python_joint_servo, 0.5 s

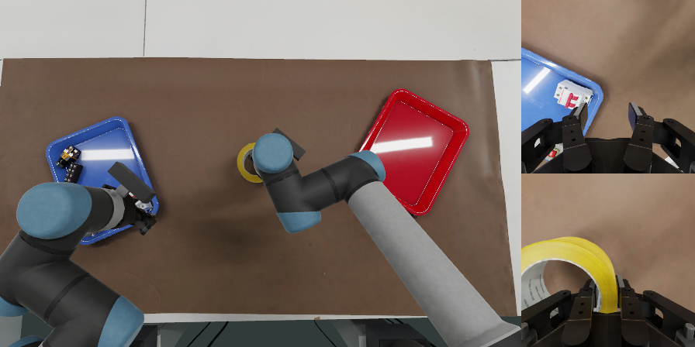R joints -156 -57 90 -123 -90 64, 551 -23 68, -1 0 -100, -65 -76 0, 19. L joints -213 -92 114 -111 -90 8, 448 282 206, 0 0 -100, -65 -76 0, 48. Camera 445 -2 876, 13 0 -99, -1 -100 0
right.servo_j([-2.727, -0.991, 1.563, -2.138, -1.571, 1.125])
right.gripper.move(0.019)
left.servo_j([-3.719, -1.612, 1.986, -1.943, -1.568, 0.133])
left.gripper.move(0.048)

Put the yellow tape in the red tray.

right.servo_j([-2.727, -0.995, 1.562, -2.138, -1.572, 1.125])
right.gripper.move(0.000)
